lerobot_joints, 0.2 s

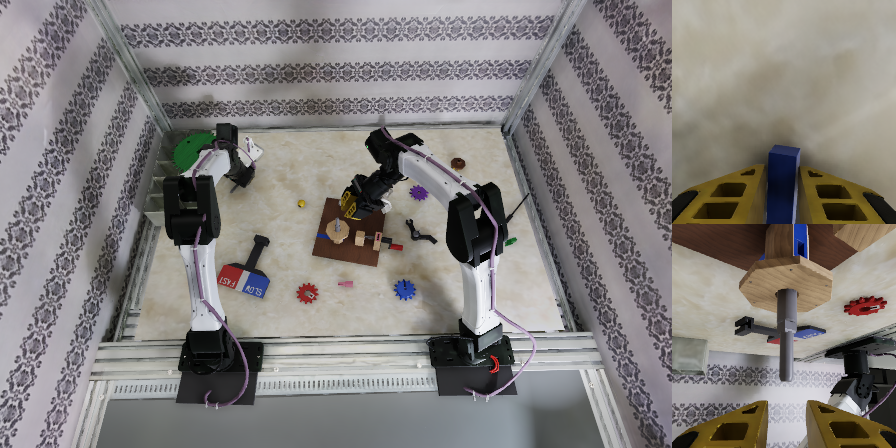R joints 27 120 103 -67 -46 97, 328 -10 146, -25 68 -69, -94 -35 -1, 18. L joints 3 133 103 -34 2 36, 545 306 21, 43 -2 -90, -53 -81 -23, 15. Camera -177 22 957, 50 0 -87, -2 -100 -1
{"right_j1.pos": 26.8, "right_j2.pos": 120.0, "right_j3.pos": 102.9, "right_j4.pos": -66.8, "right_j5.pos": -45.5, "right_j6.pos": 97.3, "right_grip.pos": 19, "left_j1.pos": 3.1, "left_j2.pos": 133.4, "left_j3.pos": 102.7, "left_j4.pos": -34.0, "left_j5.pos": 1.9, "left_j6.pos": 35.5, "left_grip.pos": 16}

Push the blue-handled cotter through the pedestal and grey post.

{"right_j1.pos": 26.8, "right_j2.pos": 120.0, "right_j3.pos": 102.9, "right_j4.pos": -66.8, "right_j5.pos": -45.5, "right_j6.pos": 97.3, "right_grip.pos": 18, "left_j1.pos": 2.9, "left_j2.pos": 134.0, "left_j3.pos": 103.1, "left_j4.pos": -34.3, "left_j5.pos": 1.9, "left_j6.pos": 35.3, "left_grip.pos": 0}
